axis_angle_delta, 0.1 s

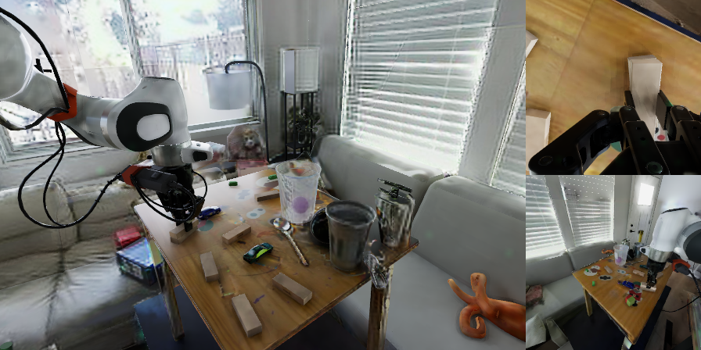R 405 137 31, -1 0 -100, -26 97 0, 25. Camera 127 -451 416, 63 67 -39, 72 -70 -4

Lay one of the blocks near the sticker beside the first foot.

position: 0.1 -0.1 0.3; gripper: 0.0
